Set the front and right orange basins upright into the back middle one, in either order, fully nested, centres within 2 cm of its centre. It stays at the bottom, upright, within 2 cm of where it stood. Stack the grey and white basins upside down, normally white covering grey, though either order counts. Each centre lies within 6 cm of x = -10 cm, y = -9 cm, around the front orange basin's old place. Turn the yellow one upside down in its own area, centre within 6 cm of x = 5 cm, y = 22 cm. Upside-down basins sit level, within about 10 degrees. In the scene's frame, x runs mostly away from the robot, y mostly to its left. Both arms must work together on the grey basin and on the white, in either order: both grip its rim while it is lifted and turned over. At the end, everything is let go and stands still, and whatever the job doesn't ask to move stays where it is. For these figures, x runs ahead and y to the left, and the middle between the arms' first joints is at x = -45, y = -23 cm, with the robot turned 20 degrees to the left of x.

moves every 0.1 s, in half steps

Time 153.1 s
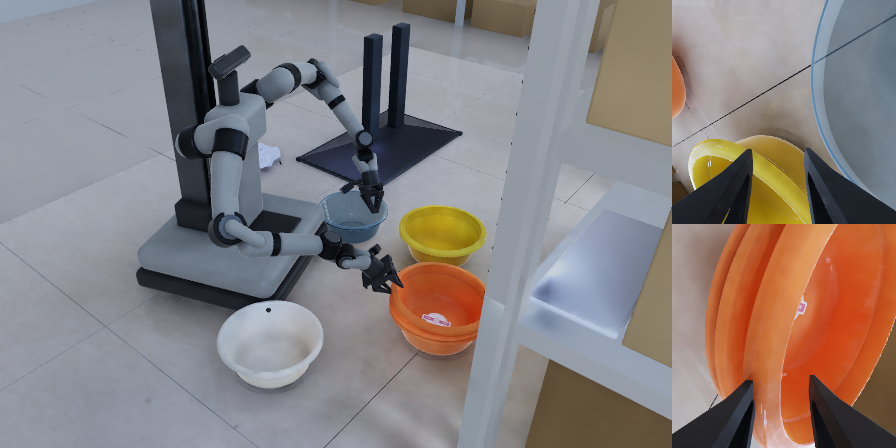C534 R545792589566575504575433503033e431724568 L534795694516584448478554581034e480691752

R485446516497478497500
R507452531498472494500
R516452545498468494500
R512472528499482496500
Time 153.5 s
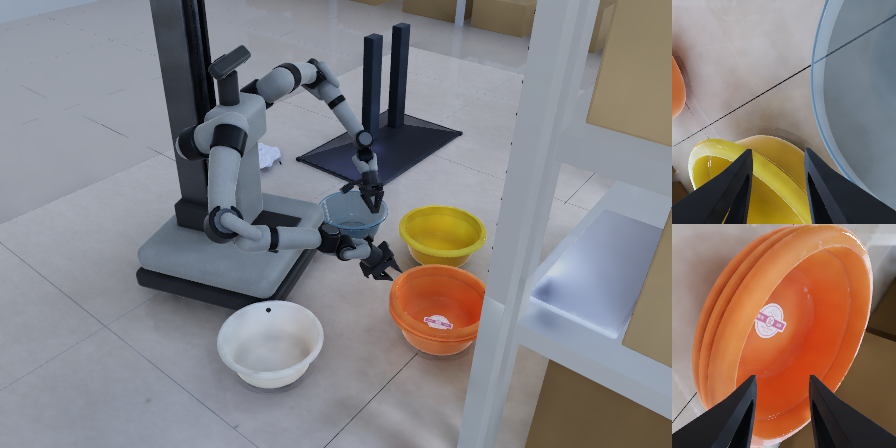C534 R545781595567573516570431518033e430718565 L534795694516584448478554581034e480691752

R507488508
hold
hold
hold
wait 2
